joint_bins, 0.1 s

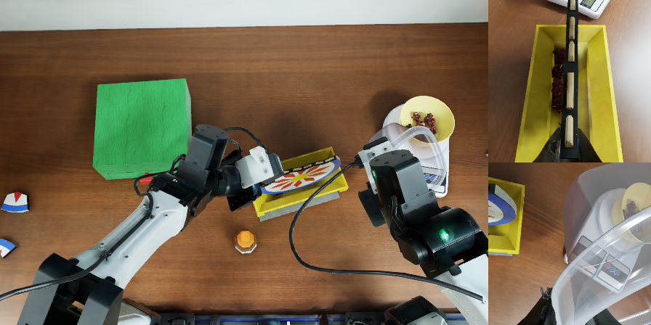R joints 22 57 51 -53 21 -8, 256 -208 198, 60 -14 -79, 30 -88 38, 13. L joints -27 85 45 -9 35 36, 285 1 129, 23 -75 -62, -96 -28 -1, 9. Camera 28 40 906, 35 1 -94, -1 -100 -1

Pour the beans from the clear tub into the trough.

115 126 123 119 126 98 0 128 128 128 128 128 128 0
